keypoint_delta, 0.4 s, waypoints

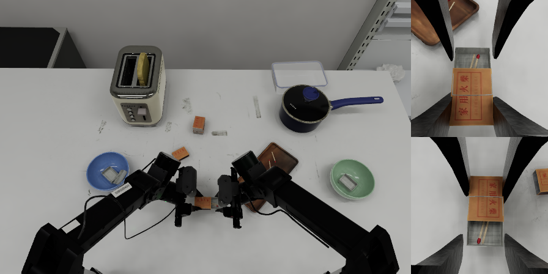R 44 841 257, -58 81 0, 1 1 100, 40. L -16 841 259, 70 72 -3, -2 -2 -100, 37. Camera 902, 0 87 50, 100 -1 0

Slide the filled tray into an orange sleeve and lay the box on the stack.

R523506499482486509483486500 L500500500500500504500500495
